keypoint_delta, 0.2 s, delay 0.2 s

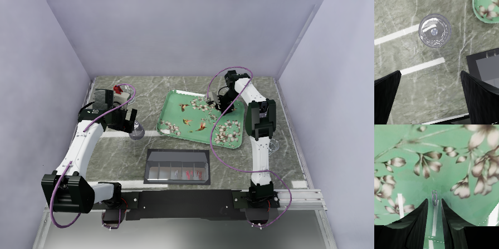R 201 914 629, -40 91 -6, -12 1 99, 18. L -274 780 466, 15 83 54, 96 1 -29, 86. Camera 948, 1 86 52, 100 -1 0

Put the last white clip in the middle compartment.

R501501502504501501502501491 L500500500500500500500500501
